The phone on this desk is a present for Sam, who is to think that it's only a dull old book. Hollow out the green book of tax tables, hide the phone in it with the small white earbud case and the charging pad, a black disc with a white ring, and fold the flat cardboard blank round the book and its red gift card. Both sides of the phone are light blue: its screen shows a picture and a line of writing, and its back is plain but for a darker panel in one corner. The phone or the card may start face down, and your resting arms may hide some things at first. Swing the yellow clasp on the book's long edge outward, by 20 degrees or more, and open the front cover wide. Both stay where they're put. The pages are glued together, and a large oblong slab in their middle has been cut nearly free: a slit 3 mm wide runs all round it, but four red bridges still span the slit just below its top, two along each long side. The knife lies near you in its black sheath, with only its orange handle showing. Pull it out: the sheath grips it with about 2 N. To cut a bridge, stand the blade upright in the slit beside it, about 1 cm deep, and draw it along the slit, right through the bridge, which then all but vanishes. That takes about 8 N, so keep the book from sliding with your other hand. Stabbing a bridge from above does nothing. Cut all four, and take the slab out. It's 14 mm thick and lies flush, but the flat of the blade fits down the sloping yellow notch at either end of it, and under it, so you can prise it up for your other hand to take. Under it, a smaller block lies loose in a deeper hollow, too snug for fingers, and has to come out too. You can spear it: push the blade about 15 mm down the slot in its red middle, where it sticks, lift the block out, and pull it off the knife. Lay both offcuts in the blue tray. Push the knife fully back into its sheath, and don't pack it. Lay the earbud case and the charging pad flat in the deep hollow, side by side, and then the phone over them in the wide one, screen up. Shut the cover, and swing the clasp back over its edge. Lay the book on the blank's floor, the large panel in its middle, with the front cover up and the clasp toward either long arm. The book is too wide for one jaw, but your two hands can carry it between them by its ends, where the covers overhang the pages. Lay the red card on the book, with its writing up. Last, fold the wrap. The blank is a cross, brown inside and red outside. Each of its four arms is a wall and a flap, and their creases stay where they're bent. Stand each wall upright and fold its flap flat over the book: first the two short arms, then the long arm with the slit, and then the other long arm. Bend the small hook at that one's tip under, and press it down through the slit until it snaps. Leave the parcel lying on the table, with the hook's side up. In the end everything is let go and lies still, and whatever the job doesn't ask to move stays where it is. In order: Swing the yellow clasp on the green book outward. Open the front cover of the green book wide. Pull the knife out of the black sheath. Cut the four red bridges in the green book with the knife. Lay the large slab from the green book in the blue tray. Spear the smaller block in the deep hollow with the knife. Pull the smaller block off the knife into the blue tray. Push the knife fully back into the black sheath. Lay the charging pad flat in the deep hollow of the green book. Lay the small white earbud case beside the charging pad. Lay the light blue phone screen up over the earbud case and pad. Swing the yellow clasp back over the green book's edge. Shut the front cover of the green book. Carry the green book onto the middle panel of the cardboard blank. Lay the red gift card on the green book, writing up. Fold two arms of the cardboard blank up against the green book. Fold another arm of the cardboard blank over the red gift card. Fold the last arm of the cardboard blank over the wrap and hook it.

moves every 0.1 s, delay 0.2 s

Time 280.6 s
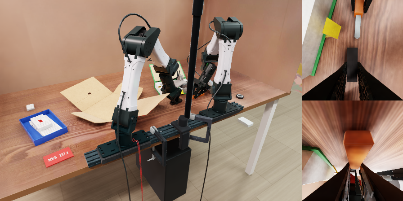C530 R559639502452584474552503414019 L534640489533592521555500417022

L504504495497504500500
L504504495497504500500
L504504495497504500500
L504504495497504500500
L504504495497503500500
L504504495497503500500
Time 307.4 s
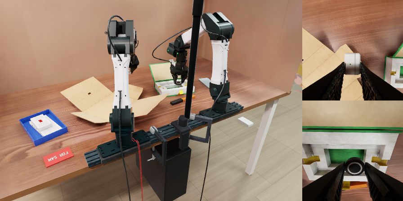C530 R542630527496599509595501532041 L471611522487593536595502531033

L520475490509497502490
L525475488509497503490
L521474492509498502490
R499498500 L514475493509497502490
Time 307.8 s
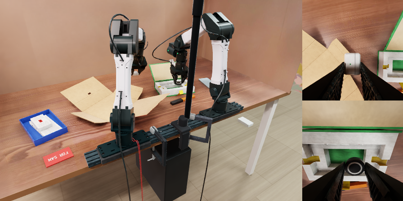C530 R542630527496599509595501532041 L482612519487592537596502529033

R499498500 L508476494509496502490
L508475493509497502490
L508475495509497501490
R500498501 L505475496509497501490
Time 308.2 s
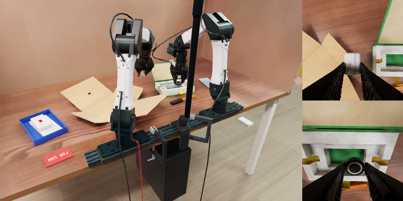C530 R542631527496599509595501532041 L489612516486591538596502528034

L502475498509497501490
R500498501 L501476498508497501490
L501475498508497501490
L501475498508498501490
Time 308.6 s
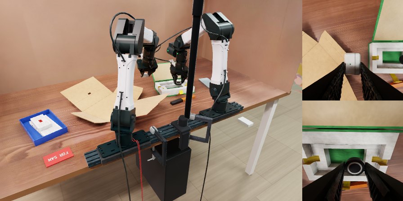C530 R542631527496599509595501532041 L493612514486591540596502528034

L501475498508498501490
L498475500508498501490
L496475501508497501490
L494475502508497501490
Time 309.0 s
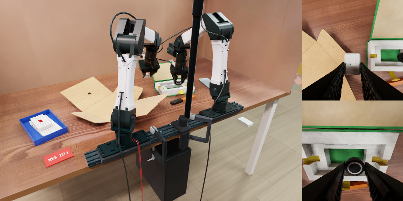C530 R542630527496599509595501532041 L495612513487591540596502528034

L494475502508497501490
L494475502508498501490
L494475502508498501490
L494475502507498501490
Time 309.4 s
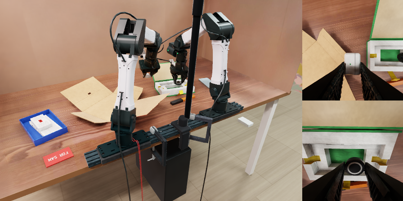C530 R542630527496599510595501532041 L495612513486591540596502528034

L494475502507498501490
L494475503508498501490
L494475503508498501490
L494475502507498501490
L494475502507498501490
L494475502507498501490
L494475502507498501490
L494475502507498501490
L494475502507498501490
L494475502507498501490
L495478502506498501490
L496486502504499501490
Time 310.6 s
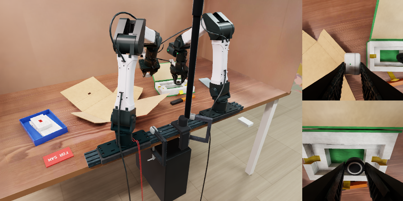C530 R542630527496599510595501532041 L495609513486589543596501529034

L498494502
L499498501
L499498501
L500498501
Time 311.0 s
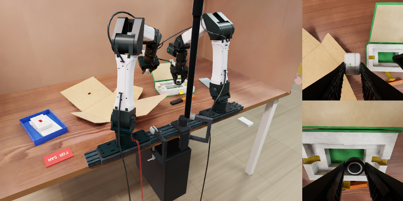C530 R542630527496599510595501532041 L494606513485588545595501530034

L500498501
L500498501
R498505500 L500498501
R496510501501501501490 L500498501
R497510501 L500498501
R500515496 L500498501
R501518494 L500498501
R501520494497501498490 L500498501
R501518493497501498490 L500498501
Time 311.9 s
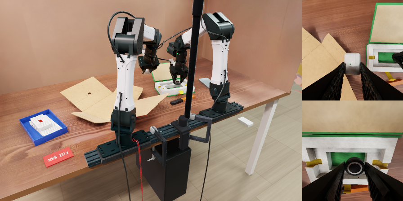C530 R540631529493599514595502531041 L494606513484588545595501530034

R502520493496500498490 L500498501
R502522492496500497490 L500498501
R502523492496500497490 L500498501
R503523491496500497490 L500498501
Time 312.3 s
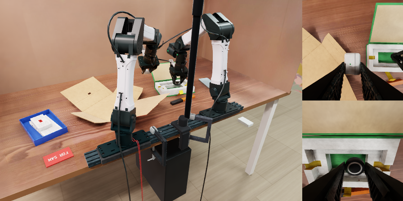C530 R540632529493599514595503531041 L494606513484588545595501530034

R503520492496500497490 L500498501
R503518492496500497490 L500498501
R502516492496500498490 L500498501
R502515492496500498490
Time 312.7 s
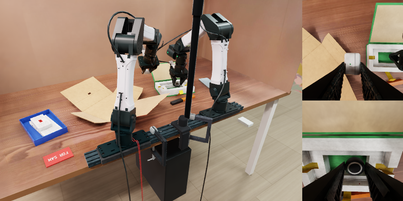C530 R540634529493599514595502531041 L494606513484588545595501530034

R502515492496500497490
R502515493496500498490
R502515493496500498490
R502515493496500498490
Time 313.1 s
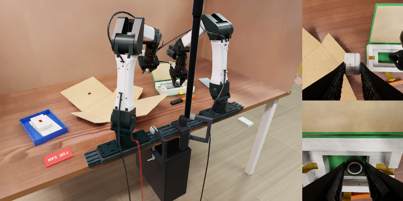C530 R540635529493599514595502531041 L494606513484588546595501530034

R502515493496500498490
R502515492496500498490
R502512493496500498490
R500506495
R499504497
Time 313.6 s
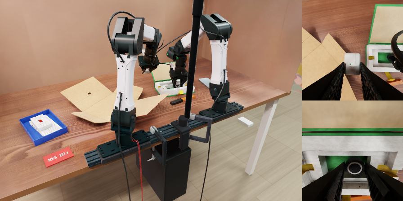C530 R541637528495599512595502531041 L494606513485588546595501530034

R499503497
R499503497
R499503497
R499503497
R499503498
R500503498
R500503498
R499502498
R500502498
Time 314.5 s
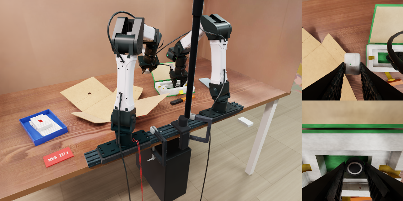C530 R541638528495599511595501531041 L494606513485588546595501530034

R500502498
R500502498
R500502498
R500501499499500500514
R500501499499500500507
R499501499500500500506
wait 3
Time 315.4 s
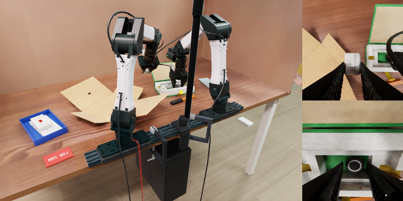C530 R541638527495599511595501531048 L494606513485588546595501530034

hold
R500492500
R500483500
R500470501
R495457507503500502500
R494449516506500504500 L513504507
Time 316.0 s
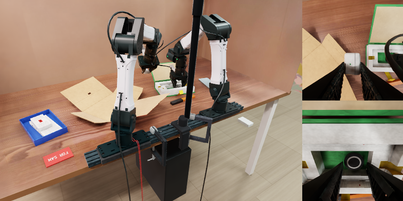C530 R543638524498600506595500531048 L494606513485588546595501530034

R495449520508500505500 L526508514
R498456519507500504500 L533513517
R509465525506500504508 L537529514496500500490
R520472534505500503508 L536536512494499501490
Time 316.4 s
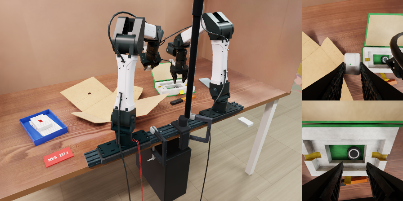C530 R542627525498600506595500531048 L500601518486585551596498528034

R524476537505500503500 L534534512495498501490
R526481536504498502509 L534532510496498501490
R529488533503497501509 L533532508496498501490
R534492532502497501500 L533533507496498501490
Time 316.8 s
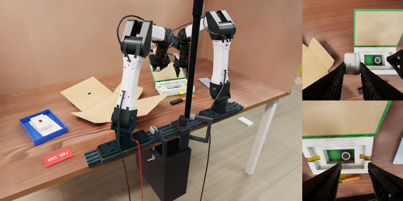C530 R549621534497600509596500527060 L511607522487586549596499528034

R525491525502496501500 L525531505496498502490
R526490524502496501508 L523533503497498502490
R529490525502496501508 L523534502497498502490
R537491529502498501500 L526537502497498502490
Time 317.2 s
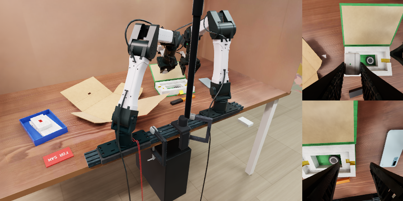C530 R559621540498600508596500527068 L520611524488586549596498528034

R528492523502497501500 L522534501497499502490
R528492520502497502509 L514536500496498502490
R532492520502496502509 L508537501497498502490
R540491523502497502500 L507540501497498502490
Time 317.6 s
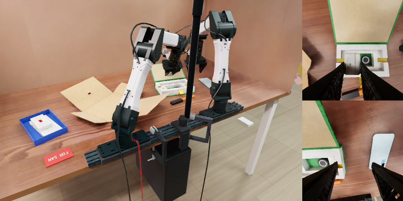C530 R569621546498600508596500527076 L527615525488587548596498527034

R531492519502497501500 L506538499497499503490
R529494516503497501508 L504543495495499503490
R528495514503497501508 L501546494495499504490
R530495514503498501500 L499550492494499504490
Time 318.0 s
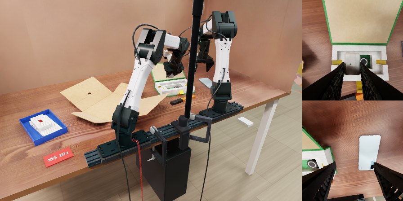C530 R581622550498600507596500526085 L529618528489585551596495528034

R527495515503497501500 L498552490493500505490
R517493514504497501500 L498547489492500505490
R512497513504497501500 L498540489493500504490
R508500512504498502500 L498536490493500504490
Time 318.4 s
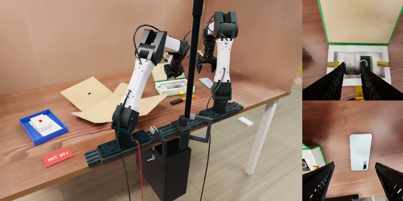C530 R588623551498600506596500526087 L529622528488585551596496529034

R508503510503498502500 L498534490494500504490
R508504507 L498533490494500504490
R507505505 L498533490493500504490
R507507503 L498533490494500504490
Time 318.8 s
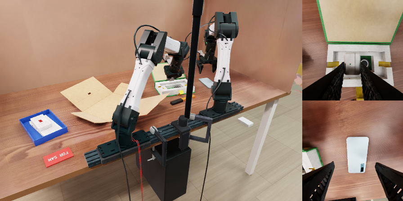C530 R589624554498600509596500528087 L529623528488585551596496529034

R507509501 L498532491494500504490
R506509499 L498533490494500504490
R505506499 L498532490494500504490
R504503499 L498532490494500504490
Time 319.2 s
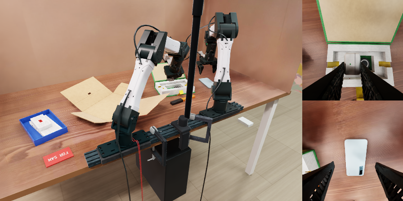C530 R590627555498599510596500528087 L529623528488585551596496529034

R504501500 L498532490494500504490
R505501499 L498532490494500504490
R505501500 L498532490494500504490
R504501500 L499528492494500503490
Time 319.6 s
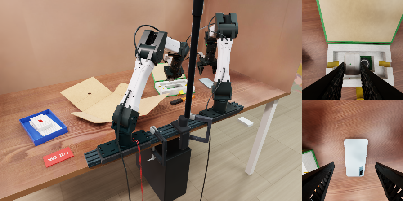C530 R590627555498600510596500528087 L529624527488585551596497529034

R504501500 L500519495496499502490
R504501500 L500508498
R504501500
R504501500
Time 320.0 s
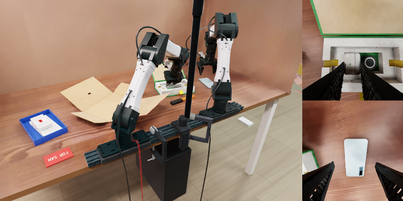C530 R590627555497600510596500528087 L529631526486587547596500529034

R503501500
hold
hold
hold
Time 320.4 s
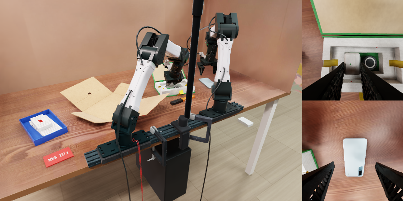C530 R591627555496600509596501528087 L529631526486587547596500529034

hold
hold
hold
hold
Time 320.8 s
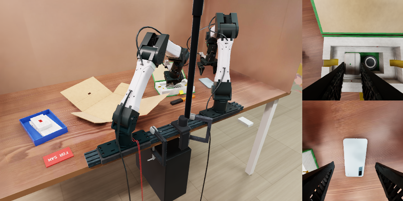C530 R591627555496599509596501529087 L529631525485588546596501529034

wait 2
R501510501 L502503501
R502519502500501499500 L503507500
R502525498 L504510500
R501523495497501499500 L503512501
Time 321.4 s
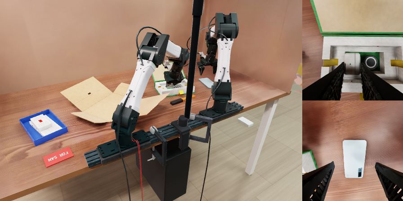C530 R591629556496599512596500529087 L529632525485588546596501529034

R501518496 L501514500
R502514498 L499515499
R502510497 L498514497
R501509496 L497511497
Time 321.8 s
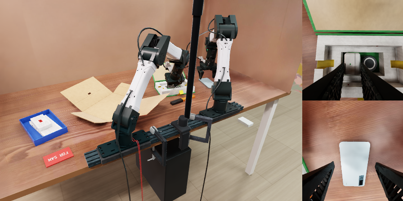C530 R591636556496599510596501529087 L530635526486587547596500529034

R501509497 L498508497
R501510498 L498506497
R501511497 L498506497
R501509496 L498506497
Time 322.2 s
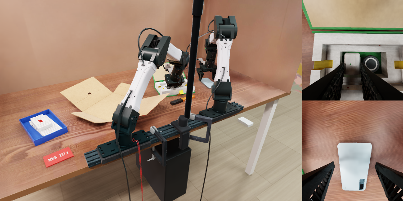C530 R591638556496599510596501529087 L530636526486587547596500529034

R501506496 L498505498
R501503497 L498505498
R501502497 L498504498
R501502498 L499503498
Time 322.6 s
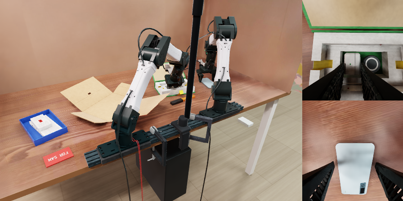C530 R591640556496599510596501529087 L530637526485587546596500529034

R501502498 L499503498
R501502498 L499503499
R501502498 L499503499
R501501498 L499503499
R501501498 L499503499
R501501498 L499503499
R501501498 L499503499
R501501498 L499502499
R501501498
R500501498
hold
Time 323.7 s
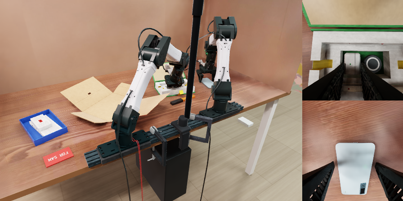C530 R591641556496599509596501529087 L530637525485587546596501529034

hold
R500501499500501500460 L499500499500500500514
R500501499500501500460 L499500499500500500507
R501501498500501499460 L499500499500501500506
R500501498500501500460 L498501498
R500501498500501500460 L499501498
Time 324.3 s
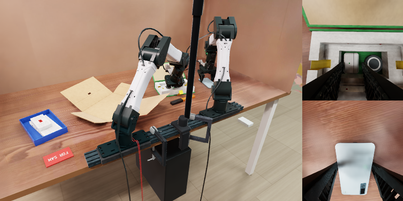C530 R591641556496599510596501528071 L530637526485587547596500529041

L499501498
L499500497
R500486498 L499492497
R500472498 L498483497
R499451499 L499470497
R498432505504500501490 L500457499
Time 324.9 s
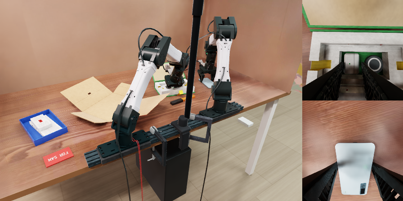C530 R591640554496600506596502528071 L530637526485587547596501529041

R491420509510501505490 L501445500502501495500
R483418508513502510490 L502435501505501491500
R473430497510503515490 L501430497508502485500
R466442490508503519490 L499429493509502481500
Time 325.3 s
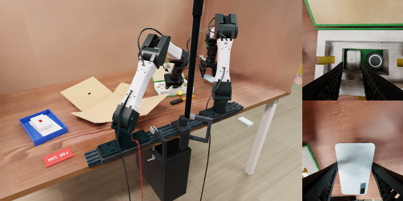C530 R589625549493600501596507527071 L528633522482590541596506529041

R463452487507504521490 L494438482507504477507
R461455485507504522490 L489451477505504475507
R469465489506502517490 L490467482502504481500
R468470483504502518490 L493469481502505481505
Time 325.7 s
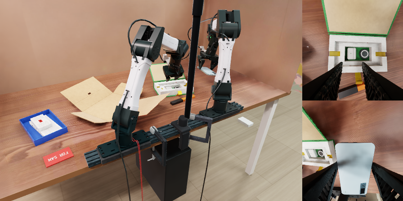C530 R582613544477597503595522523071 L527618517500587548595485527047

R465471479502502520490 L496468479503506479505
R469473482503502517490 L495469480503505482500
R467469482504502519490 L494462481504505480505
R463468478503502520490 L495462478505505478505
